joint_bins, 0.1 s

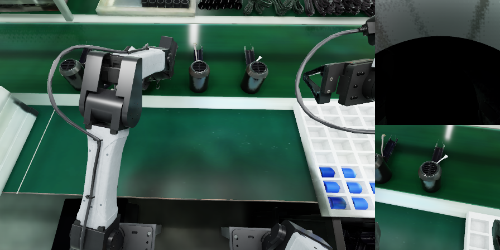R joints -26 67 68 -45 -30 -26, 322 -269 283, 77 17 -61, 21 -98 0, 98. L joints -11 147 110 -38 -58 -72, 535 242 21, 30 80 -52, 94 -35 0, 74. Camera 55 5 571, 45 3 -89, 3 -100 -1

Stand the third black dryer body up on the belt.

128 128 128 128 128 128 255 128 124 132 121 128 128 86
